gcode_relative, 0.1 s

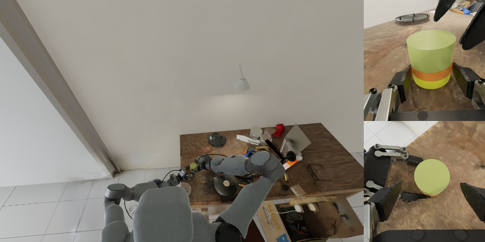R 526 -178 72, 41 40 -82, 69 -72 0, 85. L 539 -165 14, 57 -77 -28, -81 -59 0, 56. Camera -97 -57 1250, 70 -4 -72, -9 -100 -3

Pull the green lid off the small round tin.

T1 G91 G1 X3.2 Y2.9 Z-6.9 A0.1 B0.0 C0.4 S73.9
T2 G91 G1 X0.0 Y0.0 Z0.0 A0.0 B0.0 C0.0 S46.1
